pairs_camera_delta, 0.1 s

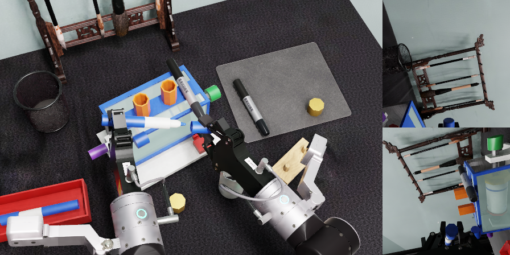R 23 0 759, -63 -68 36, -20 60 77, 18. L -117 -8 724, -26 -80 55, 20 -60 -78, 17. Camera 840, 0 -48 -88

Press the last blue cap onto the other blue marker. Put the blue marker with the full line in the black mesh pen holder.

R: position x=-1 y=-3 z=-1 rotation rx=+0.2 ry=+0.1 rz=+0.2 grip=-18 | L: position x=+0 y=+0 z=+0 rotation rx=-0.1 ry=+0.0 rz=-0.1 grip=-17
